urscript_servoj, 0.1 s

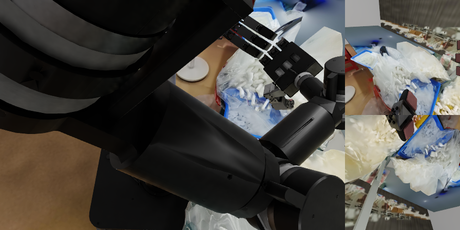R joints 141 -85 -147 -58 -71 -60 55, 479 -38 455, -29 20 -93, 56 83 1, 117, tips -37 84 167, 69 211 227, 66 238 202, 65 258 170. L joints 114 101 82 73 -104 -53 8, 320 238 442, 13 -37 -92, -99 4 -16, 117, tips -34 -91 164, 54 -218 212, 49 -244 186, 48 -262 153. Torso joints 369. Base. Camera 130 -630 1154, -2 58 -82, 100 3 0
servoj([2.4537, -1.4853, -2.5589, -1.0185, -1.2340, -1.0423, 0.9575]) # right
rq_move(0) # right
set_thumb([-0.037, 0.084, 0.167]) # right
set_index([0.069, 0.211, 0.227]) # right
set_middle([0.066, 0.238, 0.202]) # right
set_ring([0.065, 0.258, 0.170]) # right
servoj([1.9974, 1.7659, 1.4235, 1.2827, -1.8112, -0.9165, 0.1395]) # left
rq_move(10) # left
set_thumb([-0.034, -0.091, 0.164]) # left
set_index([0.054, -0.218, 0.212]) # left
set_middle([0.049, -0.244, 0.186]) # left
set_ring([0.048, -0.262, 0.153]) # left
set_torso([0.369])
set_base([0.000, 0.000, 0.0000])

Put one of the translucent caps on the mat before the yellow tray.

servoj([2.4540, -1.4853, -2.5593, -1.0171, -1.2325, -1.0426, 0.9562]) # right
servoj([1.9983, 1.7660, 1.4233, 1.2859, -1.8092, -0.9162, 0.1359]) # left
set_middle([0.048, -0.244, 0.186]) # left
set_ring([0.048, -0.262, 0.154]) # left
set_torso([0.355])
set_base([0.000, 0.000, -0.0002])
